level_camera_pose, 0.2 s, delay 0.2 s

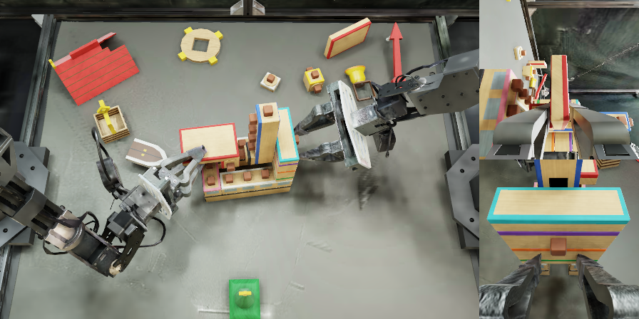R 102 735 332, -76 64 -11, -14 0 99, 35. L -65 718 307, 60 0 80, 0 -100 0, 15. Camera 839, 0 92 38, 100 0 0
R526684333424564489486500599035 L484680327560500580500400500015

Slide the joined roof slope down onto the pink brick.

R526684333424564489486500599034 L485680327560500580501400500000
